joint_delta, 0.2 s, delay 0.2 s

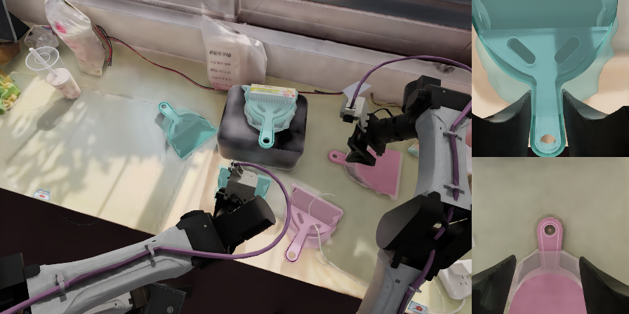R joints -4 146 143 -85 -36 -87, 497 -195 79, 7 58 -81, 99 -11 1, 69. L joints -46 79 42 -25 -27 -39, 241 60 55, 62 1 -78, 0 -100 -2, 30. Camera 101 14 702, 41 12 -90, 28 -96 0

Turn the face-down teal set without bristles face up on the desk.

R510529471526483488501 L500503495508497498470
